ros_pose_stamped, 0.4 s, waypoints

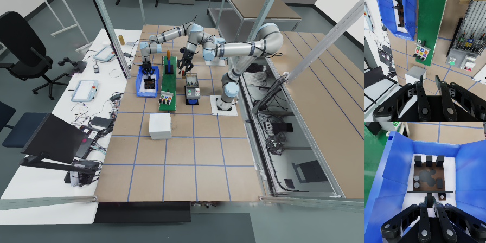R 773 77 67, -4 34 -94, 99 13 0, 17. L 433 317 340, 29 40 -87, -91 -15 -38, 38. Camera 461 1142 1032, -4 -49 -87, -100 0 5
right_pose: {position: {x: 0.7725, y: 0.0766, z: 0.0670}, orientation: {x: -0.650, y: -0.740, z: -0.115, w: 0.129}}
right_gripper: {position: 0.0172}
left_pose: {position: {x: 0.4327, y: 0.3173, z: 0.3403}, orientation: {x: -0.760, y: 0.598, z: 0.009, w: 0.254}}
left_gripper: {position: 0.0380}

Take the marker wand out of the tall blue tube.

right_pose: {position: {x: 0.7731, y: 0.0663, z: 0.0943}, orientation: {x: -0.649, y: -0.741, z: -0.116, w: 0.129}}
right_gripper: {position: 0.0364}
left_pose: {position: {x: 0.4339, y: 0.3082, z: 0.3413}, orientation: {x: -0.695, y: 0.662, z: 0.010, w: 0.281}}
left_gripper: {position: 0.0384}
